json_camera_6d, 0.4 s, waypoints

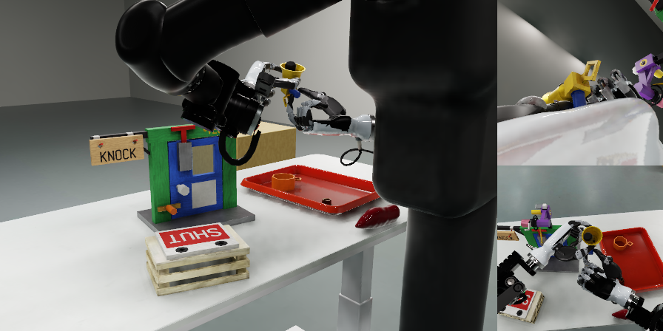R 96 -152 955, -64 -69 32, -76 63 -16, 13, tips -29 109 192, -38 155 214, -42 112 160, -63 117 152, -84 123 145. L 91 -188 961, 90 -21 39, -44 -51 74, 37, tips 22 115 189, 23 188 198, 32 129 148, 54 134 141, 75 138 136. Camera 391, 0 -97 -25
{"right": {"position": [0.096, -0.152, 0.955], "rotation": [0.095, 0.347, 0.933, -0.760, 0.631, -0.157], "gripper": 0.013, "thumb": [-0.029, 0.109, 0.192], "index": [-0.038, 0.155, 0.214], "middle": [-0.042, 0.112, 0.160], "ring": [-0.063, 0.117, 0.152], "little": [-0.084, 0.123, 0.145]}, "left": {"position": [0.091, -0.188, 0.961], "rotation": [-0.044, 0.835, 0.549, -0.437, -0.510, 0.741], "gripper": 0.037, "thumb": [0.022, 0.115, 0.189], "index": [0.023, 0.188, 0.198], "middle": [0.032, 0.129, 0.148], "ring": [0.054, 0.134, 0.141], "little": [0.075, 0.138, 0.136]}}

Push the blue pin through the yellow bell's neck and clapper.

{"right": {"position": [0.096, -0.154, 0.957], "rotation": [0.108, 0.353, 0.929, -0.758, 0.634, -0.153], "gripper": 0.026, "thumb": [-0.029, 0.107, 0.192], "index": [-0.037, 0.159, 0.215], "middle": [-0.042, 0.112, 0.160], "ring": [-0.063, 0.117, 0.152], "little": [-0.084, 0.123, 0.145]}, "left": {"position": [0.093, -0.187, 0.960], "rotation": [-0.041, 0.836, 0.547, -0.432, -0.508, 0.745], "gripper": 0.000, "thumb": [0.022, 0.114, 0.189], "index": [0.023, 0.188, 0.198], "middle": [0.032, 0.129, 0.148], "ring": [0.054, 0.134, 0.141], "little": [0.075, 0.138, 0.136]}}
